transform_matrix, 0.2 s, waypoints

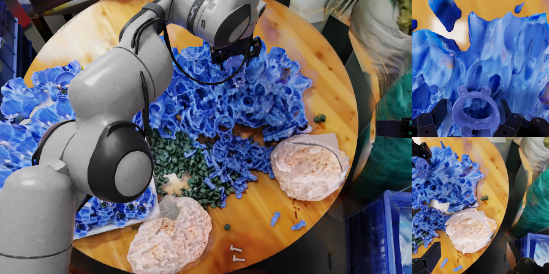R 353 -360 410, 48 2 -88, 0 -100 -2, 88. L 706 -91 160, 9 -3 -100, 12 -99 4, 73. Camera 73 18 965, 44 -2 -90, -4 -100 0
right matrix: 0.876 0.003 0.482 0.353 -0.006 -1.000 0.016 -0.360 0.481 -0.017 -0.876 0.410; gripper: 0.088
left matrix: 0.989 0.123 0.087 0.706 0.126 -0.991 -0.033 -0.091 0.082 0.043 -0.996 0.160; gripper: 0.073

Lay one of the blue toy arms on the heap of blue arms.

left matrix: 0.989 0.118 0.084 0.703 0.121 -0.992 -0.036 -0.094 0.079 0.045 -0.996 0.162
